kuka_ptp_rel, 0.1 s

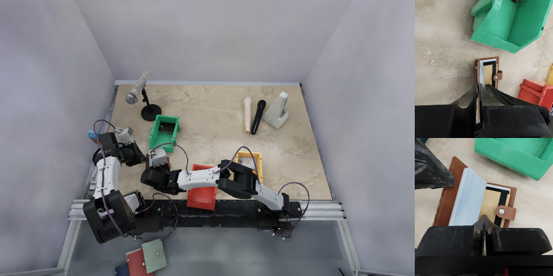R joints 80 134 98 -12 43 44, 181 237 29, 74 38 -56, 38 -92 -11, 0. L joints 23 60 34 -38 31 -1, 217 301 77, 53 -34 -77, 12 -87 47, 2. Camera -161 20 962, 48 -1 -87, 0 -100 1

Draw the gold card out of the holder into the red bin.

R: PTP_REL {A1 0.00, A2 -0.08, A3 -0.12, A4 0.08, A5 -0.04, A6 -0.20}
L: GRIP(0.0)
